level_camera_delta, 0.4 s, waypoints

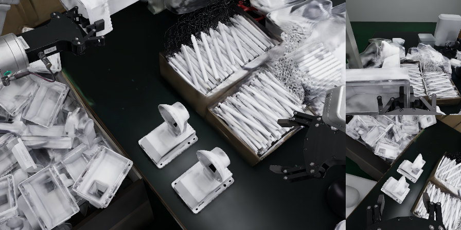R 177 523 193, -72 65 26, 24 -13 96, 70. L -135 487 408, 77 24 59, 62 -5 -78, 8. Camera 882, 0 90 43, 100 0 0

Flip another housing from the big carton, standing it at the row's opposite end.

R510445526474519518501 L591487465546508483492
